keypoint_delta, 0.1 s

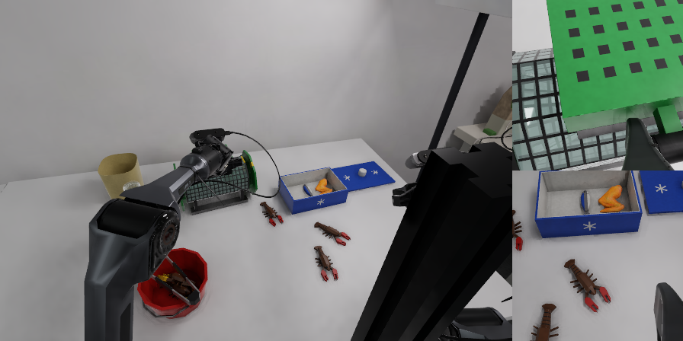R 315 408 461, -19 61 77, 97 0 24, 17. L -115 488 655, -12 70 70, 99 0 17, 32. Camera 650, 0 60 80, 100 0 0

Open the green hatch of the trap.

R500500500496500499504500501 L501501499490500499511500502
